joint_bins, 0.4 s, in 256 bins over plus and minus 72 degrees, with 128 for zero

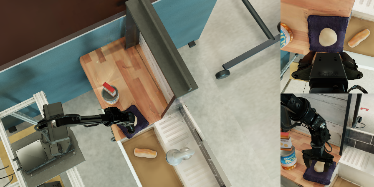R joints -12 7 39 5 42 -29, 251 -51 173, 0 1 -100, 22 -98 -1, 48. Camera 222 -214 1353, 11 20 -97, 88 -47 1

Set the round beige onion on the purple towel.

125 114 130 127 140 126 255
